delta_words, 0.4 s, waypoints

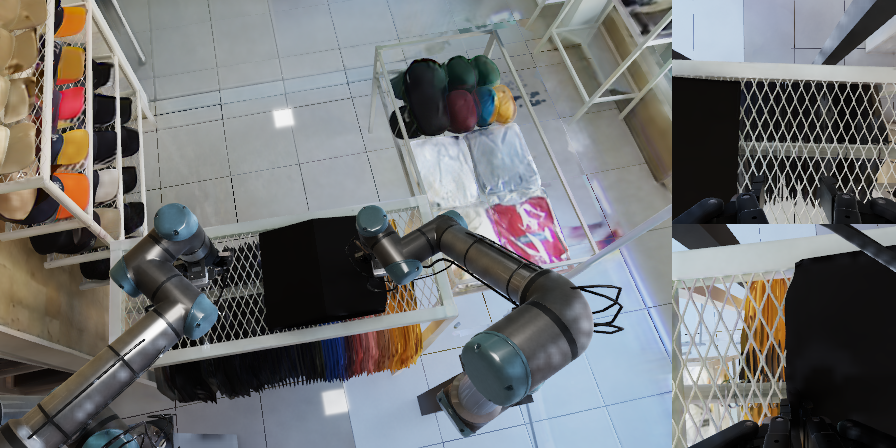R 126 1368 472, 14 99 1, -98 14 -11, 10. L -311 1193 387, 0 100 0, -98 0 -19, 49. Camera 2039, 0 92 40, 100 0 0

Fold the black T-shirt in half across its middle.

R right 33 up 40 away 37 tipaway 2 tipright 4 close 10 L right 0 open 1
